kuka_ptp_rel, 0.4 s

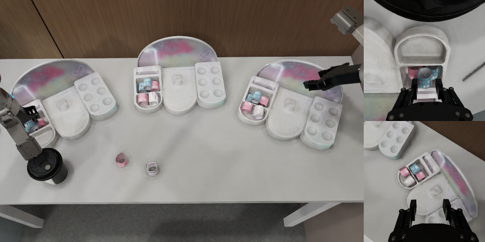R joints 96 66 -87 -79 56 56 42, 547 -348 229, 47 33 -82, 57 -82 -1, 45. L joints -93 54 110 -69 24 -36 -57, 529 422 60, 23 13 -97, -51 86 0, 31. Camera 122 -23 833, 46 0 -89, -1 -100 -1

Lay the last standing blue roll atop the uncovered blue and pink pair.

R: GRIP(45.8)
L: PTP_REL {A1 -2.17, A2 0.69, A3 -0.46, A4 -0.91, A5 -1.70, A6 -1.11, A7 -2.64}
L: GRIP(29.7)
